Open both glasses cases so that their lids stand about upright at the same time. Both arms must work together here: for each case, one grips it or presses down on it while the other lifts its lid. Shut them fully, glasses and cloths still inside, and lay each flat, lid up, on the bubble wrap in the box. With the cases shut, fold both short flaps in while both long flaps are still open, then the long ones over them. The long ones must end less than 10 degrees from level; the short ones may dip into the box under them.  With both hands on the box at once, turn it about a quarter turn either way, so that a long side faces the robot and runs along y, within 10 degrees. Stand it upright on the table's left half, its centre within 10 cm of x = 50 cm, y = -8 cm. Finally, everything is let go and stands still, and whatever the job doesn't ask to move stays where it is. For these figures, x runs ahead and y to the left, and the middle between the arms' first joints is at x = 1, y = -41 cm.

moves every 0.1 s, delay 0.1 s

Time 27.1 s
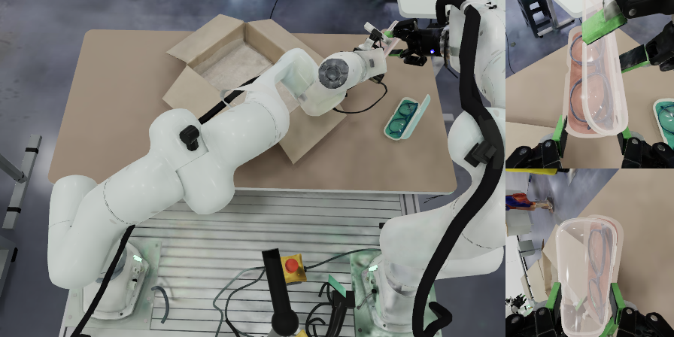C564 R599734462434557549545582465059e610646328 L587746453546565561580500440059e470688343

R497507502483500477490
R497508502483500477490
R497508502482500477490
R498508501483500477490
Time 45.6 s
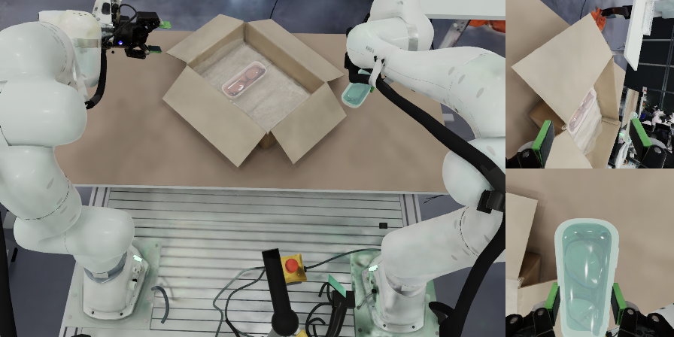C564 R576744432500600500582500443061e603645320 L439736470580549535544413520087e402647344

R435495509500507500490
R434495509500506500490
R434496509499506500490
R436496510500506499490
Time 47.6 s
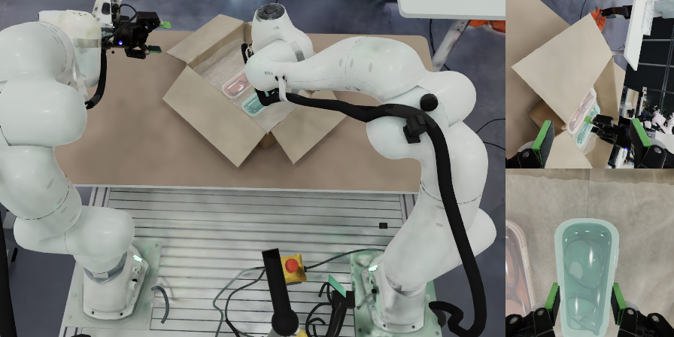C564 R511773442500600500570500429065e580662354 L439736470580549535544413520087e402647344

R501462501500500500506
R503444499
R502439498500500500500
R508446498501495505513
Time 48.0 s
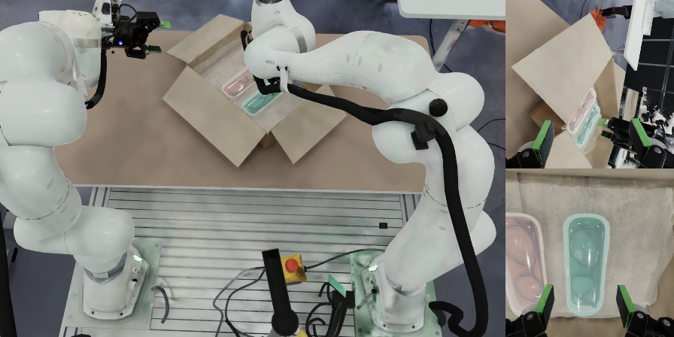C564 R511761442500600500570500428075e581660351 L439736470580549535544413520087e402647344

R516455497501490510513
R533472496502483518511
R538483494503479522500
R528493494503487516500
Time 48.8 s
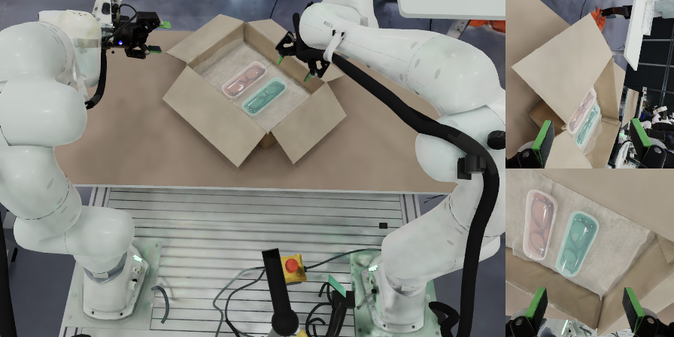C564 R530741440461592499585536462087e597648334 L439736470580549535544413520087e402647344

R527493493502483518500
R520494496503486514500
R531494496502483519500
R518495496503486514500
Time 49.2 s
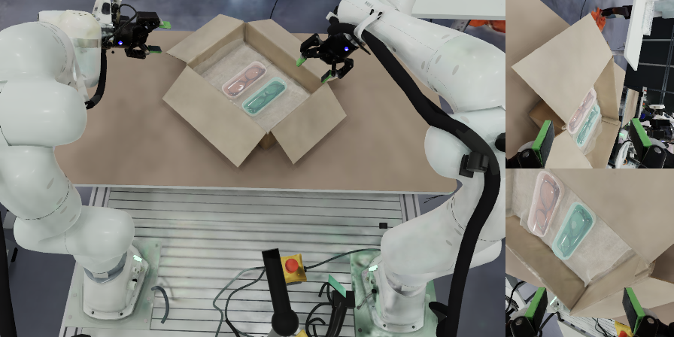C564 R542740438442581492581556483087e601648334 L439736470580549535544413520087e402647344

R531494497502483520500
R539492494505475525500
R544491494503475526500
R538494499503480521500
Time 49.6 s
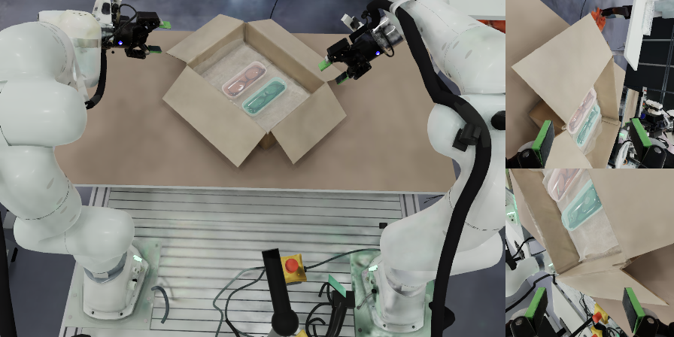C564 R557740435424561475561579508087e605651342 L439736470580549535544413520087e402647344

R513493498503487512500
R507492498501493506500
R505492498501497502500
R502494498
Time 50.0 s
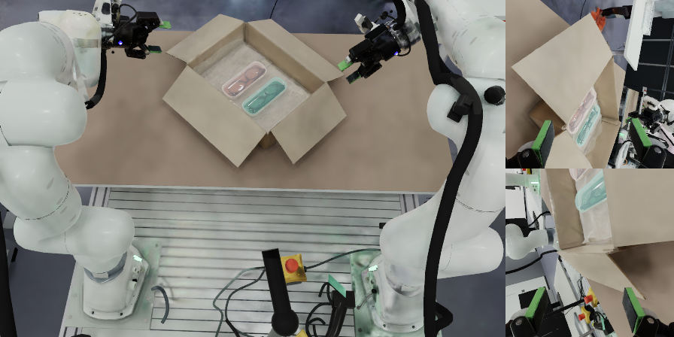C564 R564739435420549464545587519087e610656352 L439736470580549535544413520087e402647344

R499497499
R500497499
R500496499
R500496499
R500497499
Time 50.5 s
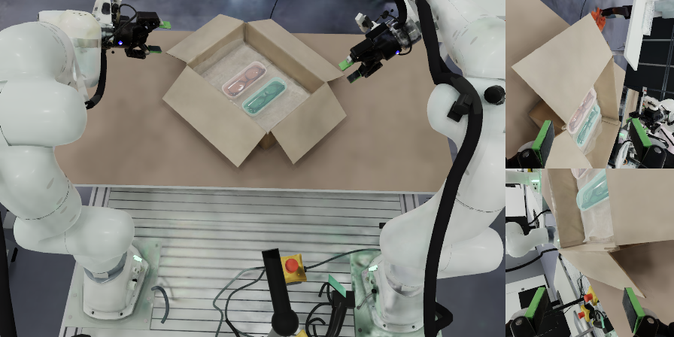C564 R564738435420549464544587520087e610657353 L439736470580549535544413520087e402647344

hold
hold
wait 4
R500505499 L500505501
R499510499 L501510501
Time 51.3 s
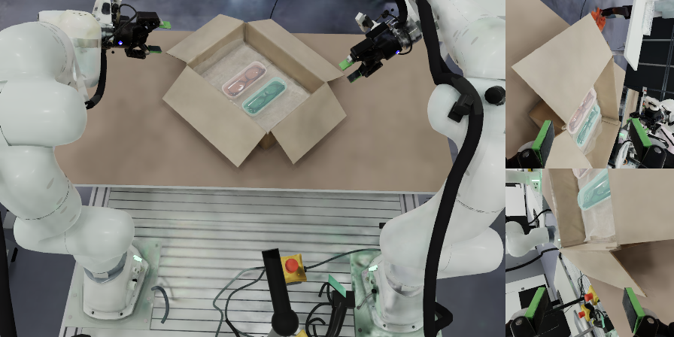C564 R564738435421549464544587520087e610657353 L439737470580549535544413520087e402647344

R498523499 L502523502
R498532499 L503531503
R497541497 L504539504
R495542496 L504540505
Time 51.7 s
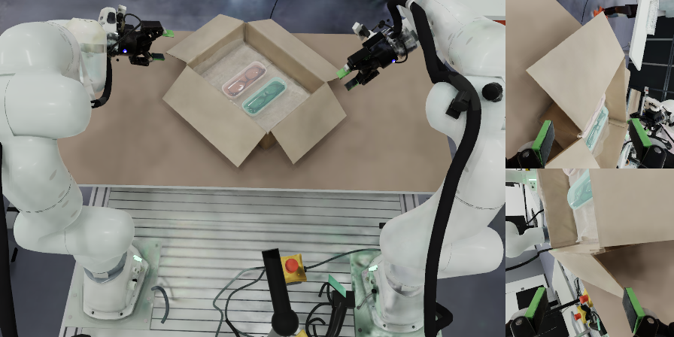C564 R564748433421548463544588520087e610658355 L440747470580549535544413521087e402650350

R491534492 L508532510
R487525490 L512524514
R485512486 L515511517
R483505484 L516505517
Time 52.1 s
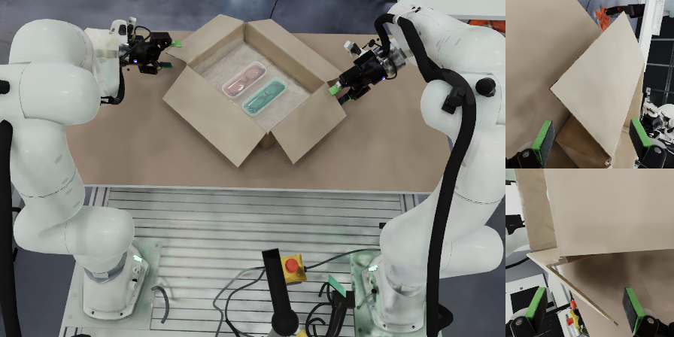C564 R560761430421548463544588520087e609660358 L444760474580549535544413521087e403654359

R488495485 L512495515
R493490488 L508491513
R504481488 L499482511
R510474485 L494477510
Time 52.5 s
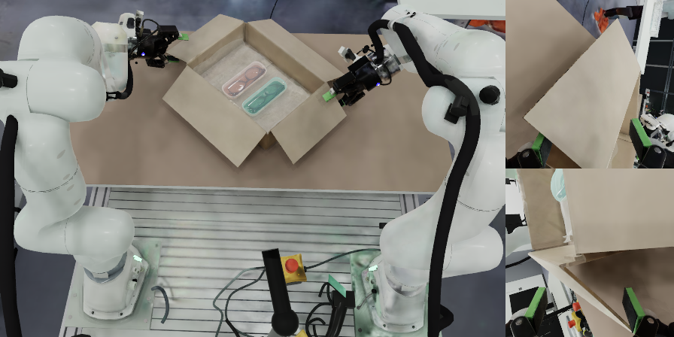C564 R556759424421549463544587520087e607656352 L448758480580548536544412520087e404656362

R514465483 L492469509
R513461483 L494467507
R503459491500502499500 L501465502499501501500
R496458499500503499500 L507463496499502502500
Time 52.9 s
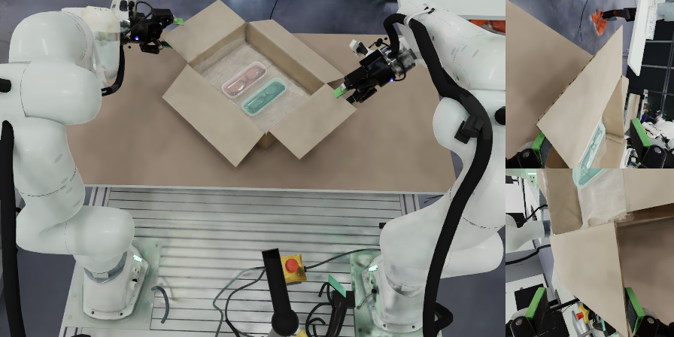C564 R560744418420549464545587520087e608650341 L446745484580549535544413520087e403654358

R485460511502504497500 L517463486498504504500
R478464519502505495500 L523466479498505505500
R469473527503506493500 L529476471497506507500
R466481531503506492500 L531484467496506509500
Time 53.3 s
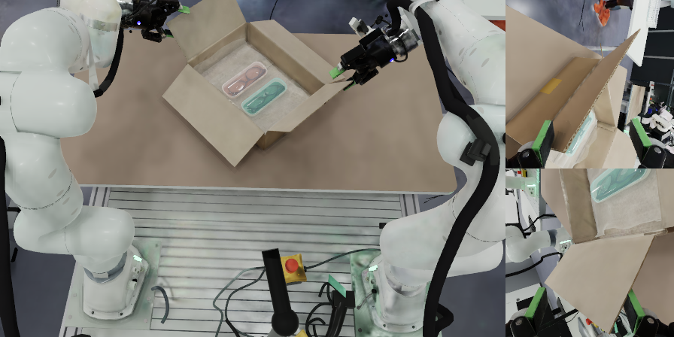C564 R554728423422555471551584519087e606648333 L454730478579554529551416519087e404650349

R465494533503506492500 L532495467496505510500
R465501533503506492500 L533501468497504509500
R465512531502505491500 L534513471497503509500
R464517528503503490500 L534519473497503510500
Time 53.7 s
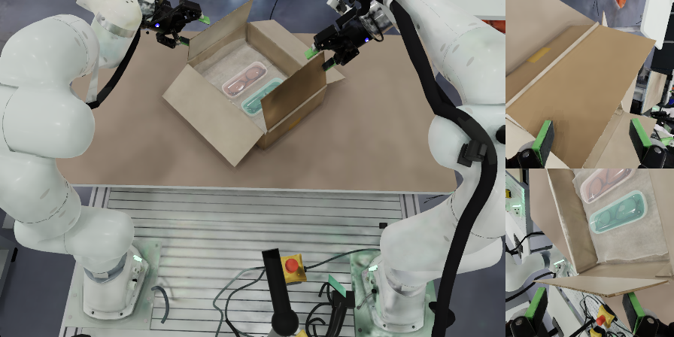C564 R540726436427565480563576517087e603649337 L468728464573565520563424518087e407646341

R465528525503501489500 L533529478498501511500
R466535524503501489500 L531535480498500511500
R472540520502500491500 L526541483498499510500
R477541518502500493500 L522541487498499508500
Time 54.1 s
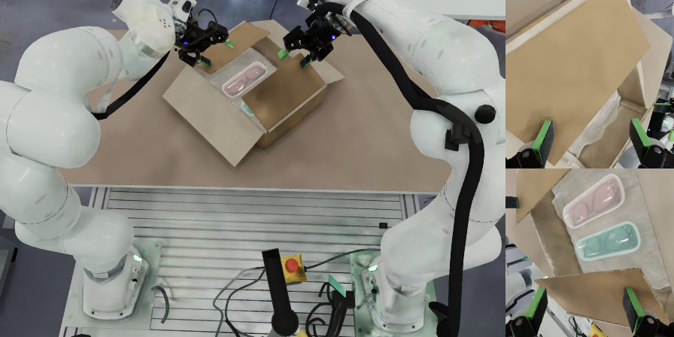C564 R525738446438577484574564519087e597653346 L482741454563576515574435519087e410646340

R489526515501500495500 L510526490499500505500
R496511513501501497500 L504511490499500503500
R508487515 L490488486
R517477518 L483477480
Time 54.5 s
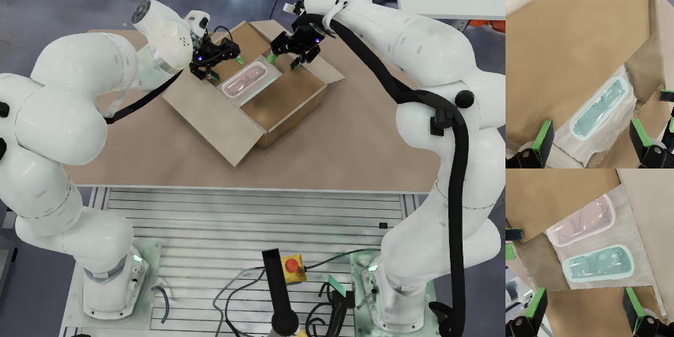C564 R520748451443581485578559520087e594658354 L486751450558580514578441520087e413648342

R528476528 L470475470
R534483534 L464482463
R536495534500502501500 L461494464500503499500e479495460
R536500529501505503500 L462497469500507497500e478497471
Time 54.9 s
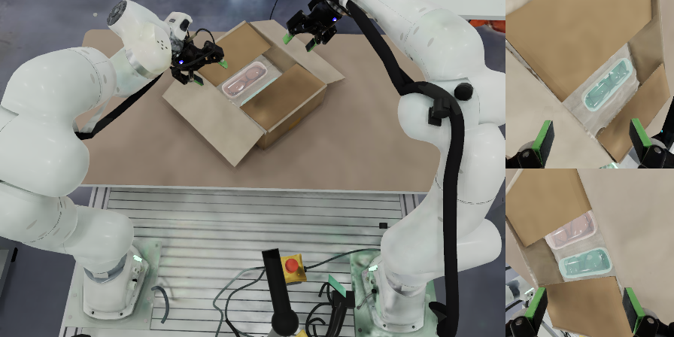C564 R534739463443581486579559519087e597660357 L473742438557581514578441520087e408644326

R533504512502513506500 L465504485498514494500
R530506500502520509500 L467503498497520491500
R527509485504526511500 L473502514497525488500
R524508479505528512500 L476504521497529488500
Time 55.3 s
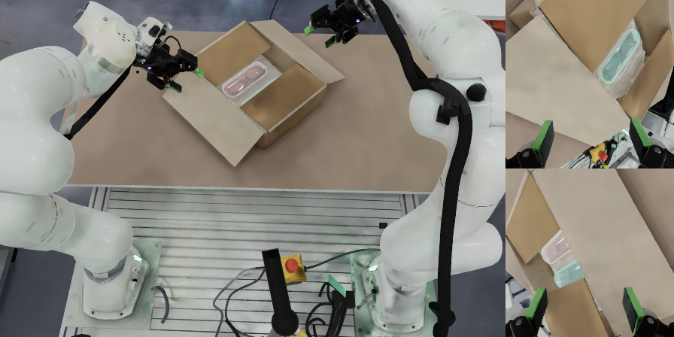C564 R548740468433575502575567502087e602657353 L459742432567574497574433503087e402644327

R524510476505529513500 L476503522496530488500
R524509477504529513500 L474501522495530488500
R525509480504529512500 L473501521496529487500
R524508480504529512500 L475502521496528488500
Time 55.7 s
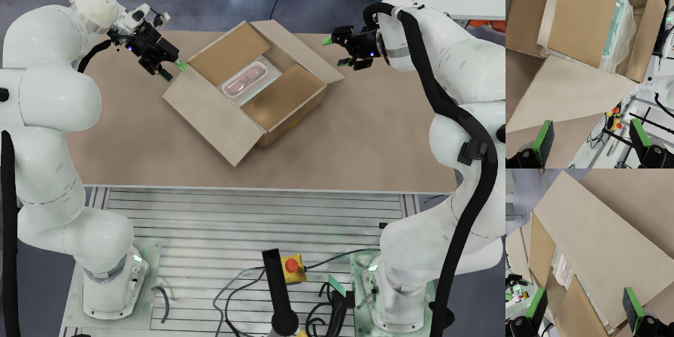C564 R559744459429561537556579476087e604648334 L448744440570560462556420478087e405654357

R519506483504523510500 L479501518497523491500
R515505487504518507500 L484499515498519493500
R508501495502510504500 L491498508499511496500
R504502496501505502500 L495499504499505498500
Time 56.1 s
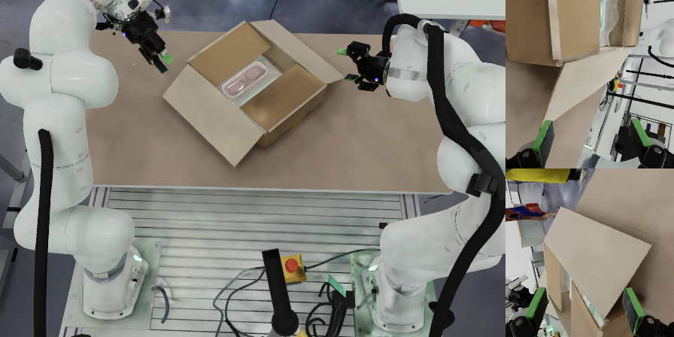C564 R567746453438550560536587466087e604645323 L440746447562549439536413467087e403670379

hold
L500498500
hold
hold
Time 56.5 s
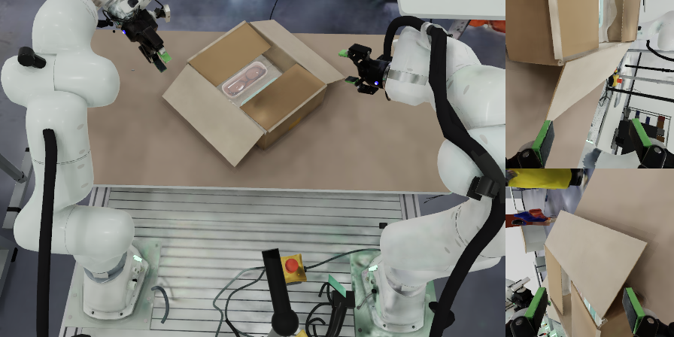C564 R567746452439549562534587465087e604645322 L440745447561548437534412466087e403673382

hold
hold
hold
R499504500 L500504500
R499507500 L500508500
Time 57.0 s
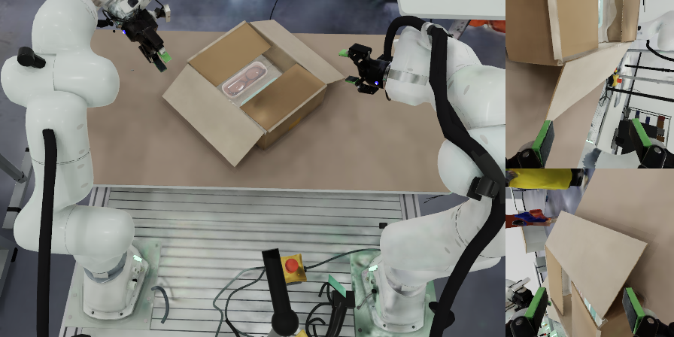C564 R567746452439548562534588465087e604645323 L440745447561548437534412466087e403674382

R498518500500501500500 L502518500500501500500
R498525501 L504526500
R495529503500502500500 L507530497500502500500
R493526506 L508529494
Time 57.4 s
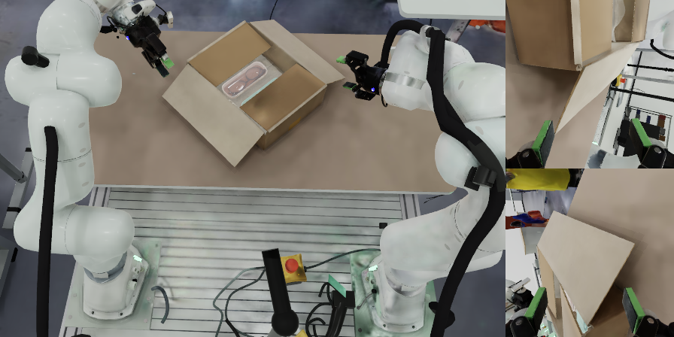C564 R567754452440549563533587465087e603646327 L441753447560548436534412466087e404675383

R487517512 L512519489501502500500
R484512516500501500500 L515512486
R485503518 L515503484
R487500515 L512499485
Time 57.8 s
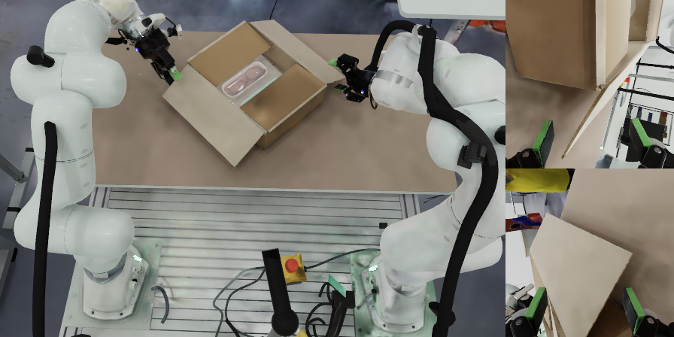C564 R561761457440548564532588464087e602648336 L446761443559548435533412465087e406675383

R496492514 L504491486
R503488513 L498485488
R510479513 L491476488
R513471513 L487470487
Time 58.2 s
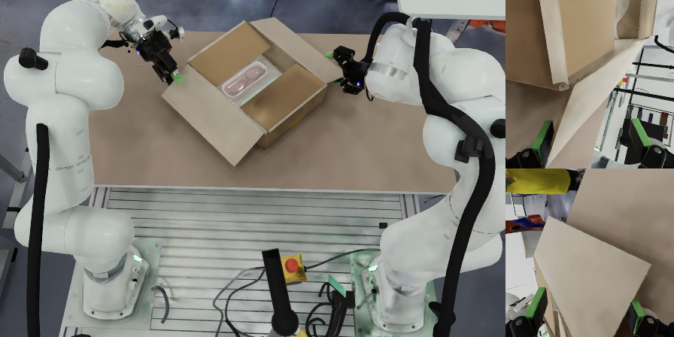C564 R560757462441548565532588464087e602649337 L447756437559549435533413464087e406669377

R510464509 L490465490
R505463504 L495463494
R496462496498500498500 L505463503501500501500
R489461490496500497500 L512462510502500502500
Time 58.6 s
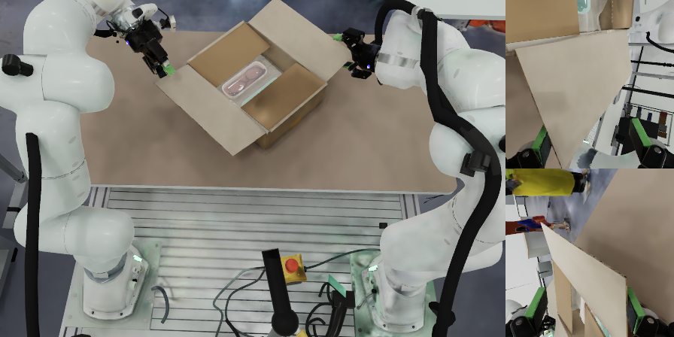C564 R564744466441548565532588465087e603647332 L444743434559549436533413464087e405663372

R476467480494500495500 L524466520504500504500
R471474474494500494500 L531473526505500505500
R468487470493500493500 L533485529506500505500
R468494470493500494500 L531493529505500505500
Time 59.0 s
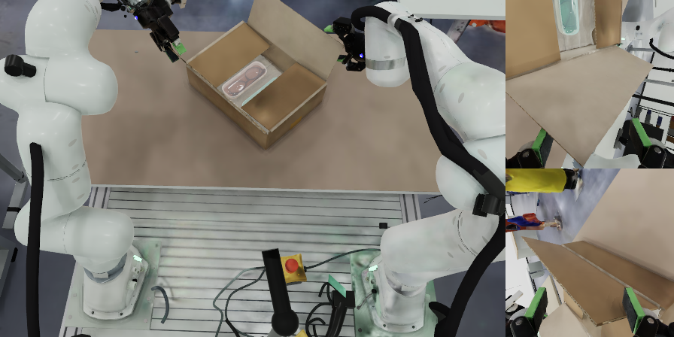C564 R553729457444557561538582458087e601645318 L454728443555558440539418458087e407663371

R470504474493500494500 L527501524504500505500
R471510477493501493500 L524505521504500504500
R471518482492501493500 L522511517505500504500
R470521484493500493500 L520513514505500504500
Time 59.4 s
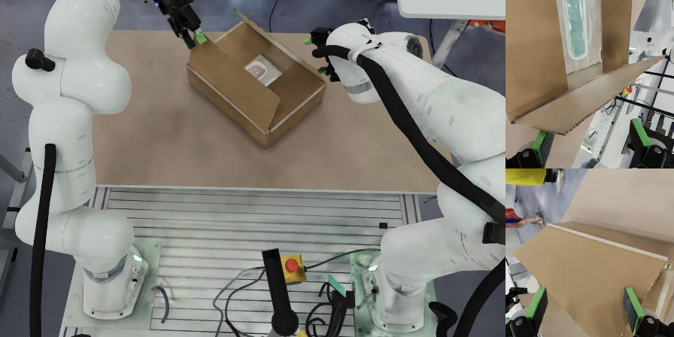C564 R540731446450567554545574450087e599644313 L465729452551565444544424452087e412668376

R472529488493500492500 L522516511505500505500
R472534489492501492500 L522518511505500505500
R476532492493501494500 L522523510505500506500
R481527495495500495500 L522525510505500506500
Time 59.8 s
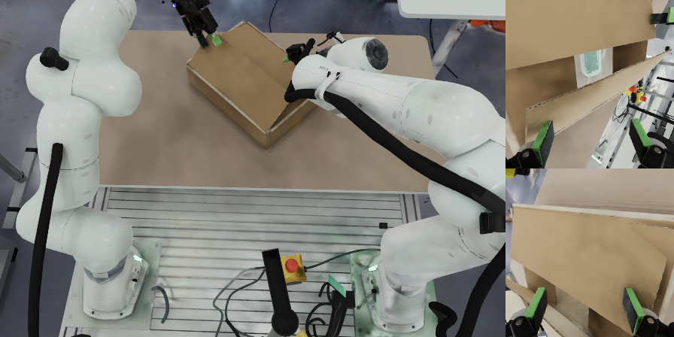C564 R528743440457578546552563443087e596645318 L475736457546573449550432447087e417671378

R490515499498500497500 L520526509505500505500
R494508500 L518526508505500504500
R501499503499499499500 L512521506504500503500
R505493506499497499500 L508516503503500502500
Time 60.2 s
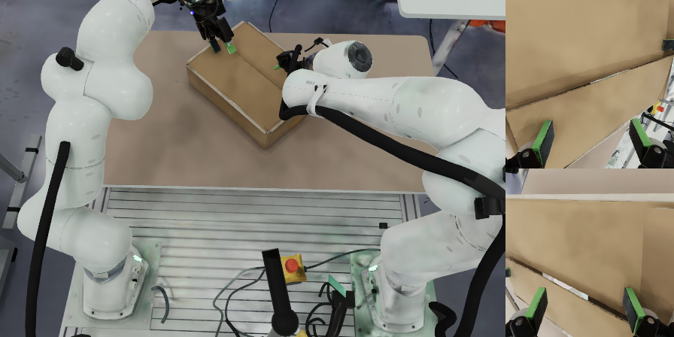C564 R524748439460580544555560441088e595646322 L483746461541579455554439442087e422674379

R507487514500490500500 L501504500
R507484517501484500500 L497497497
R502490520501477500500 L494490491501496501500
R498498521502471499500 L492486486501492501500
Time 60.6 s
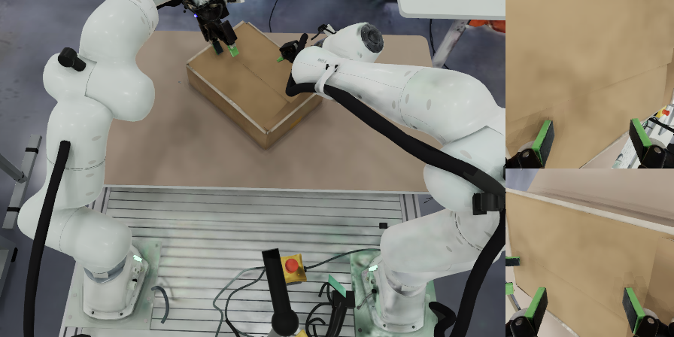C564 R526743444454581537566559453088e596646325 L484747460540581457556441441087e422672376

R495503522502469500500 L494488481503483500500
R496502523503469500500 L498493479504477500500
R497500521503468499500 L501501476506472501500
R497501520502468499500 L504502476506469501500
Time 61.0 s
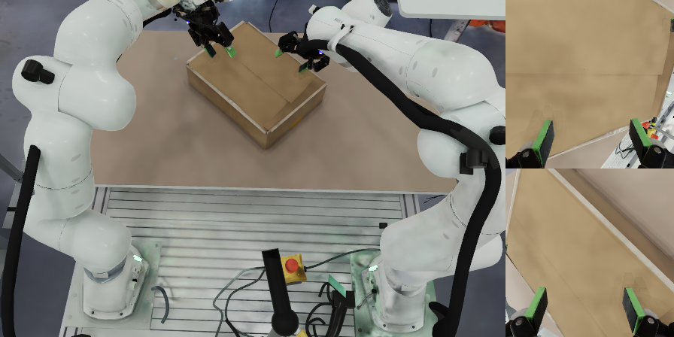C564 R525744452442580516580559491088e598650339 L481743454549583473571444457087e418658361

R497501521502469499500 L504505478506468500500
R497502522502469498500 L503506478506469501500
R497501521502469498500 L503504479506469501500
R498500522502469498500 L504503478506468501500
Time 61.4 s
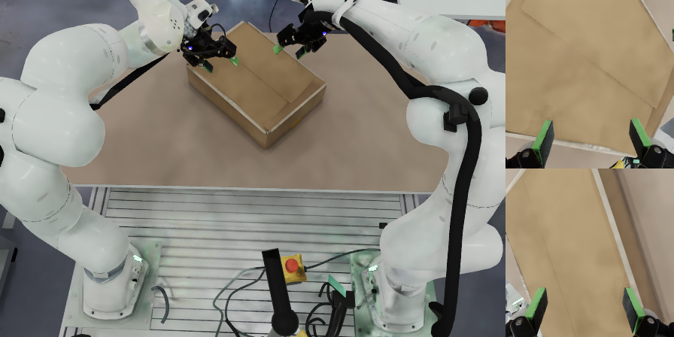C564 R524745460442581491576557532088e599660357 L483743446553585505585448490087e411646339

R499501520502473499500 L501504478506468501500
R499500517501478498500 L501505479506469502500
R499500510501486499500 L501504482505473502500
R500498505500495499500 L499503489504483502500
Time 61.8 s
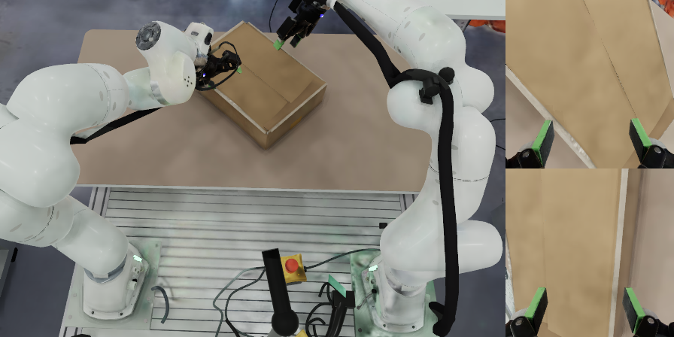C564 R524745467450583473559555559088e596675372 L484744437543583535582448525087e407644324

R502500503500498499500 L497501492503485502500
R502500502 L498500494502486500500
R501500502 L500502490503487501500
R502501501 L499502490502486501500
